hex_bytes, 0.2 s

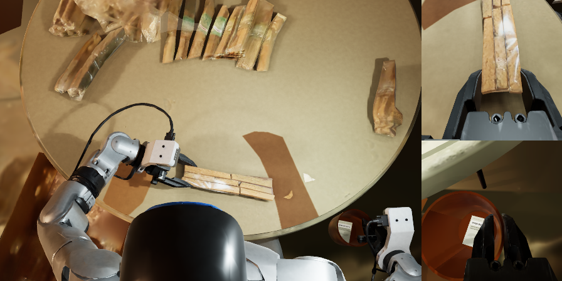R 369 899 143, -10 67 73, 100 7 7, 9. L -40 821 233, 85 50 -19, -19 -4 -98, 41. Camera 850, 1 93 36, 100 -1 0

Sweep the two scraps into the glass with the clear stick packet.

8276F08407B47FD834FFF800800800800800800954
